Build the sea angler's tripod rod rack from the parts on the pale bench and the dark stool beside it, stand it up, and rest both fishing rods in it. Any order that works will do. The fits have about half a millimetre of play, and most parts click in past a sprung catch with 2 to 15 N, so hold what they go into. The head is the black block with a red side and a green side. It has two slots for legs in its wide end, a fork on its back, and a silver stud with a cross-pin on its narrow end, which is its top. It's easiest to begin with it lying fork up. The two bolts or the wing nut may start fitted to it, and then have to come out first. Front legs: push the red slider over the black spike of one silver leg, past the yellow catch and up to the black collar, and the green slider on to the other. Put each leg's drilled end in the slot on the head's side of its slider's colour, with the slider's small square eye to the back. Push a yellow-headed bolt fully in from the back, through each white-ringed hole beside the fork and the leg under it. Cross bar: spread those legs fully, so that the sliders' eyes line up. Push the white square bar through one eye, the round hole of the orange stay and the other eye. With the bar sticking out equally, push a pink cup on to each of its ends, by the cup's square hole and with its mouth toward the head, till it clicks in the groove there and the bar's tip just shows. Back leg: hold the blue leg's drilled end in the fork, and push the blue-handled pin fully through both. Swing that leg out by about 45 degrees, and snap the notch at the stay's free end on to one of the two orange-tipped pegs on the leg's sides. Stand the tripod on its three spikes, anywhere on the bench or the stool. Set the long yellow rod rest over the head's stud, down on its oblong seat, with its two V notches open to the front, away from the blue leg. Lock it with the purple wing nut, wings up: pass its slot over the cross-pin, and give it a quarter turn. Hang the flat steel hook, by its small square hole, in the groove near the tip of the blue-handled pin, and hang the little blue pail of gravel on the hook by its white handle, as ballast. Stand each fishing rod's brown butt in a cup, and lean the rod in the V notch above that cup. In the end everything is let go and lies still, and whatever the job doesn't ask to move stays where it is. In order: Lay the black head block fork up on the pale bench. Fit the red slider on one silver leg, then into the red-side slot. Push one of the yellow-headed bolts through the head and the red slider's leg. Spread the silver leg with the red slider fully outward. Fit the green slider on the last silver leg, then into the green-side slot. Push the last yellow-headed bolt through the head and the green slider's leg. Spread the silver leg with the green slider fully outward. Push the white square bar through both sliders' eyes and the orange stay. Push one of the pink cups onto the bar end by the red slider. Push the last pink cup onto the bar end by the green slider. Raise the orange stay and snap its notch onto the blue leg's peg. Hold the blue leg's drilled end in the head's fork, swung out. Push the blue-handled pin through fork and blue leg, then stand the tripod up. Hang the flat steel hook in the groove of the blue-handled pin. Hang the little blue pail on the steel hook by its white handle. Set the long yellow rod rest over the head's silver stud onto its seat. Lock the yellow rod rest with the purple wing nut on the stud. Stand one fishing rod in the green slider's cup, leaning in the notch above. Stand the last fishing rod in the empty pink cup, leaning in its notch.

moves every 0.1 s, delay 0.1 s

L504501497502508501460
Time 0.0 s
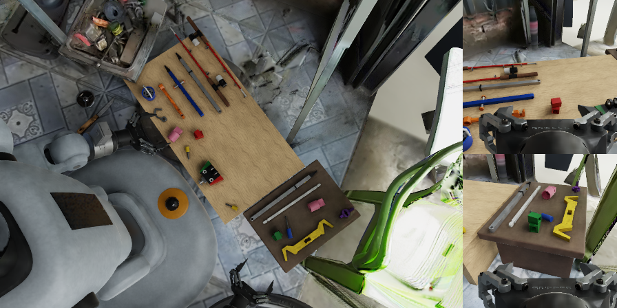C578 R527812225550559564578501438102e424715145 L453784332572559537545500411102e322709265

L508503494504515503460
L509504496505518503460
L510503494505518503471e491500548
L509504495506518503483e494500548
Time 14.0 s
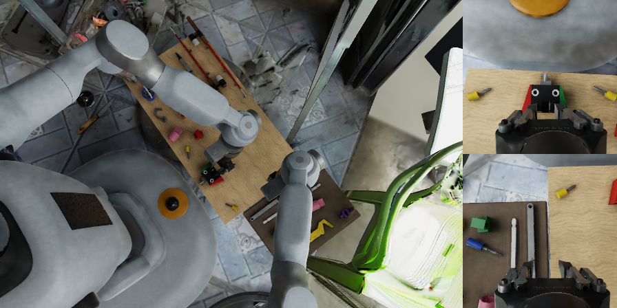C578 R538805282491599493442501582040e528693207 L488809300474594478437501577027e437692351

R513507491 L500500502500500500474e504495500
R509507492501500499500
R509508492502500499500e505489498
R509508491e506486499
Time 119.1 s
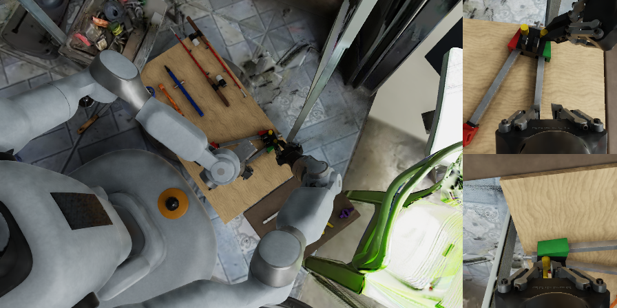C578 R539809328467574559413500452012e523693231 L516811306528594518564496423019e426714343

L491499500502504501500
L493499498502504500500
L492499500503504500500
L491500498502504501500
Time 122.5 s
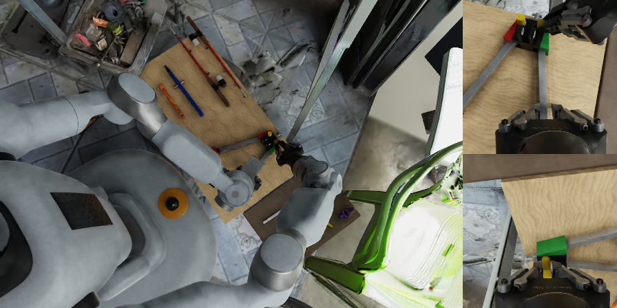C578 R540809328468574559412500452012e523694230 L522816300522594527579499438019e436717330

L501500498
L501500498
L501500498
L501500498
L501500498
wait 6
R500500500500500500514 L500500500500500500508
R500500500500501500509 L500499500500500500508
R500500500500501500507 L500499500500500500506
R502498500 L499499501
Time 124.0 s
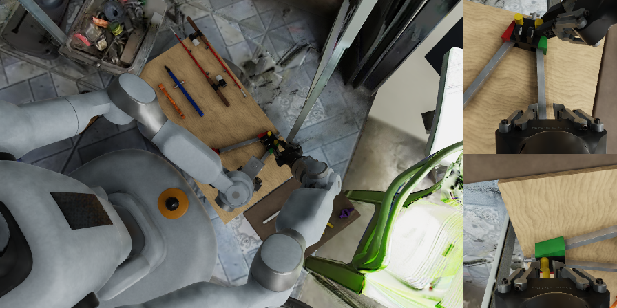C578 R539810328468574559412500452020e523694228 L522816299522594526578499438026e436717330

R506490492499503502519 L495487500500502500513
R509481485499505504519 L490476500500503500513e497488518
R509482488500509505513 L485478507500510498509e486485532
R505488495500511506500 L481485515500517497500
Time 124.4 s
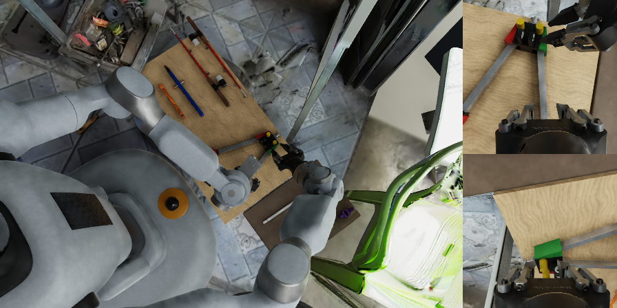C578 R542806322469574560409494460038e526691223 L520809299526594524574497432039e433714337

R497494497499513508500 L475491520501519497500
R499496496498515509500 L477490519501519496500
R498497494499515510500 L476490516501519497500
R499497495499515510500 L476490519502519497500
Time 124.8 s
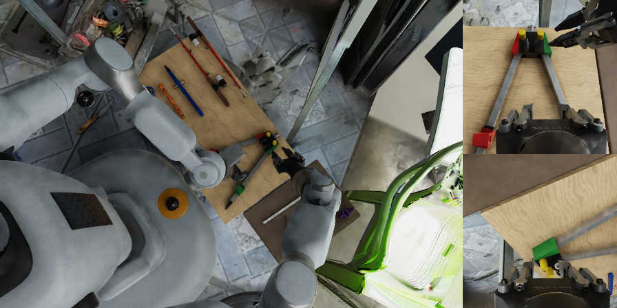C578 R541806320472572564404481479038e528691214 L510806307536592516552495415039e421707352

R499498493499516510500 L477491518502519497500
R499497494500517510500 L476492519503518497500
R497498492500516510500 L477493519503518497500e464481521
R497498492501515510500 L477495518503519497500e464481519
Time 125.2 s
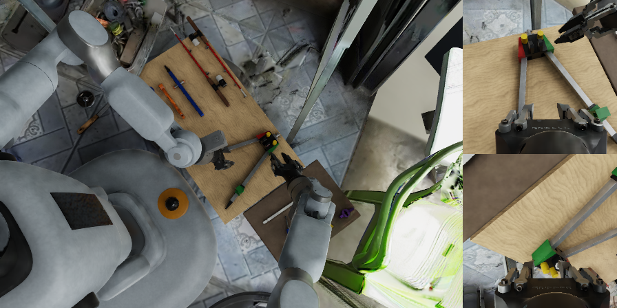C578 R540806316478570568406467503038e528692206 L502802313544589508526496403039e408698362

R497497492501516511500 L478498519504518499500
R498498490501517511500 L480499519505518500500
R498498490502516510500 L483498519505518500500
R497498489502515510500 L482500520505517500500
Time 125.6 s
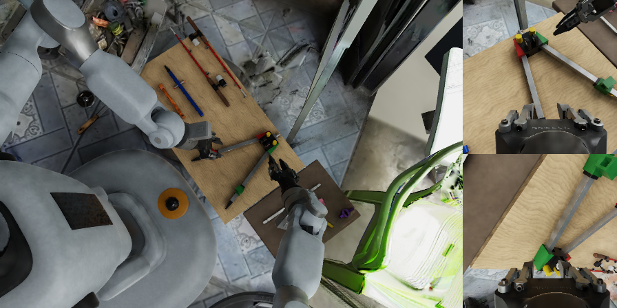C578 R539806312484566574415452524038e526695196 L494802319547588500498501400039e398689368

R498498489502516511500 L482501520505517500500
R498498490502516511500e490510475 L481501520506518500500
R498499490501516511500e489510475 L482501521506518500500
R498498490501516511500 L482501521505517500500
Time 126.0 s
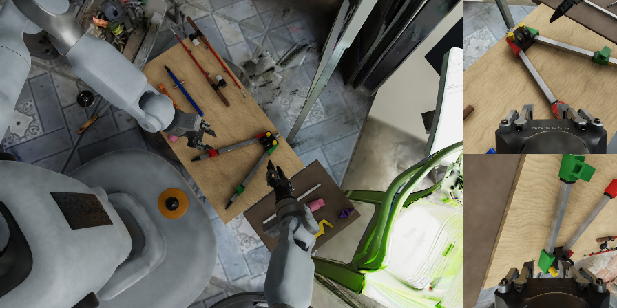C578 R538807307491563577432440541038e523698187 L488802325547588492470508405039e392681372

R498498490501515510500 L483501522506517499500
R499498491500515510500 L483501522506517499500
R499498491499516511500 L482501521506517500500
R500497492499516511500 L483501522506517499500
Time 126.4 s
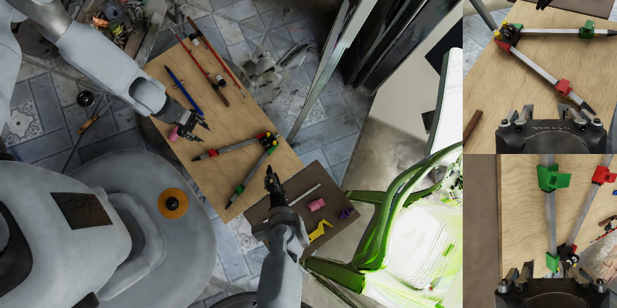C578 R537807303499563578454431555038e520700179 L481802332545588487446515417039e388673373

R500497492499515511500 L484501522506517499500
R500497493500515510500 L483501522506517499500
R501497493500515510500 L484500522506517499500e487491501
R499498492500515511500 L482501522506517499500e486492500
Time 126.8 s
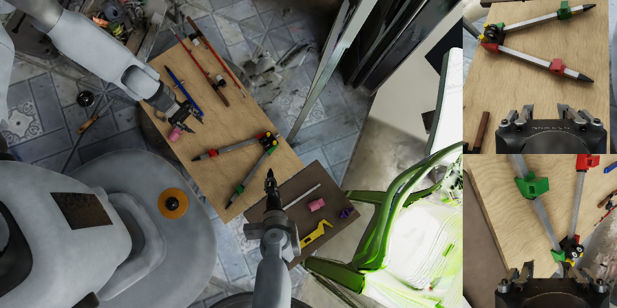C578 R536807299506564576479426564038e517700174 L474802338542589481426522437039e385668374

R501497492500516511500 L484501521506517499500
R500498492500516511500 L484501521507517499500
R500498493501515510500 L486502520508516501500
R500498493501515510500 L486503519508516502500
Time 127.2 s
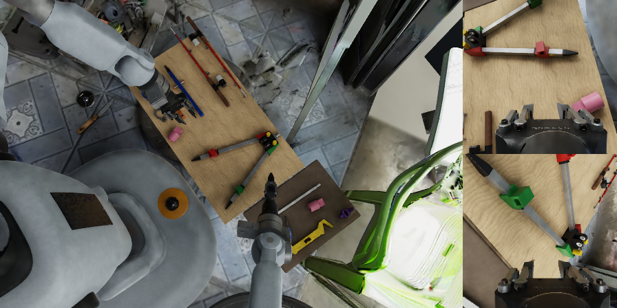C578 R535807296512566574506425565038e514702169 L467803345537590479412527460039e383665375

R501499492501516510500 L490502516508517502500
R501498492502516510500e488507488 L489503517508516503500
R500499492502515511500e488507488 L489503516508516503500e503497500
R500499491502516511500 L489503516509516504500e502498500
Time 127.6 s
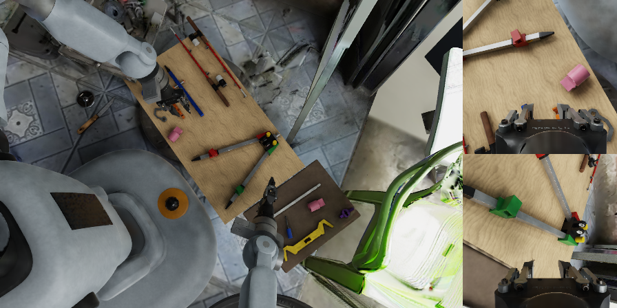C578 R534808292518567572532427560038e510704165 L462804351528594481404526487039e385662375

R501498492502516510500 L490502515508516504500
R500498492503516509500 L492502514508516504500
R501498492503516509500 L490503516508516504500
R500499491503516510500 L489503514507517505500
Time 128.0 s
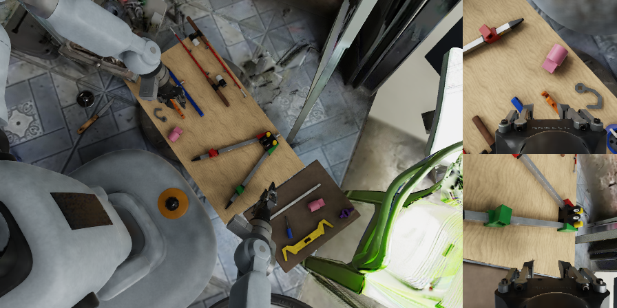C578 R534808288525568569556431547038e506706162 L458805356518597486403520514039e388660375

R500498491503516509500 L489503515507516505500
R500498490504516508500 L491503515508516505500
R499499490505516509500 L489503514507517506500
R500500489505516509500 L490503513507517506500
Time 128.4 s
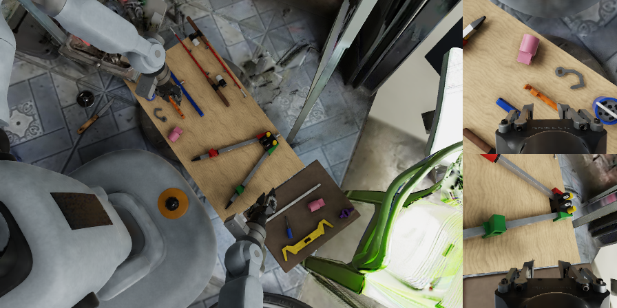C578 R533808284532568566574438528038e502708158 L453807361507600493409509539039e394658375

R500499489506516509500 L490503515507516506500e509500499
R499499489507515509500 L489504513506517506500e509501499
R499500488507515509500 L495503508503523503500
R499500488506515509500e480508490 L498501502501529501500
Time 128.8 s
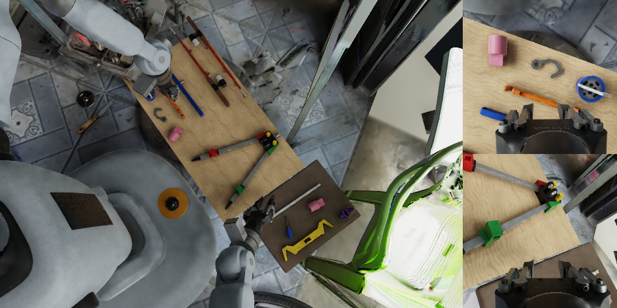C578 R533808279538566565585447504038e496710154 L450808365499600501424499565039e399657375

R499500489505516510500e480508492 L500499503500530500500
R499499489504516511500 L499500501500531500500
R499499490502516510500 L499500501500531500500
R500498490501516509500 L499500500500531501500e507495499
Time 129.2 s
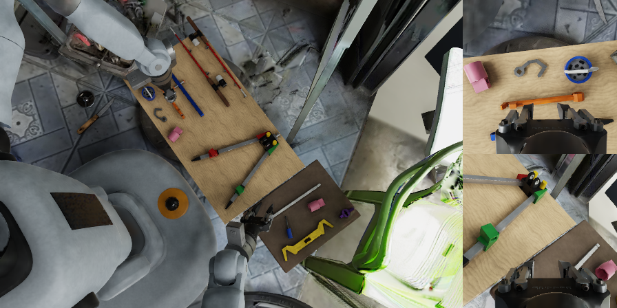C578 R533809274542569558590461481038e489712151 L450808366500600501462499592039e403655374

R498498492501516510500 L499500500500531501500e509494498
R499498491500516510500 L500500500499530500500
R500498492500516509500 L499499501499530500500
R500498492499516509500 L498499502500531501500
